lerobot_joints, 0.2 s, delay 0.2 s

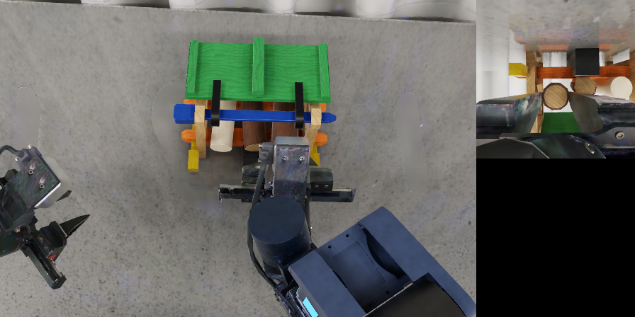R joints 33 144 55 67 31 14, 464 -55 62, 94 -1 -33, 1 100 1, 36. L joints 10 104 42 -1 37 52, 358 208 125, 47 -54 -70, 77 64 1, 36. Camera 163 2 834, 35 1 -94, 2 -100 0
{"right_j1.pos": 33.3, "right_j2.pos": 143.7, "right_j3.pos": 54.7, "right_j4.pos": 66.9, "right_j5.pos": 30.7, "right_j6.pos": 13.7, "right_grip.pos": 43, "left_j1.pos": 10.3, "left_j2.pos": 104.4, "left_j3.pos": 41.7, "left_j4.pos": -0.8, "left_j5.pos": 36.9, "left_j6.pos": 51.6, "left_grip.pos": 43}

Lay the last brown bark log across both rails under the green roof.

{"right_j1.pos": 32.8, "right_j2.pos": 145.6, "right_j3.pos": 55.9, "right_j4.pos": 68.4, "right_j5.pos": 29.5, "right_j6.pos": 12.8, "right_grip.pos": 0, "left_j1.pos": 10.3, "left_j2.pos": 104.4, "left_j3.pos": 41.7, "left_j4.pos": -0.8, "left_j5.pos": 36.9, "left_j6.pos": 51.6, "left_grip.pos": 41}
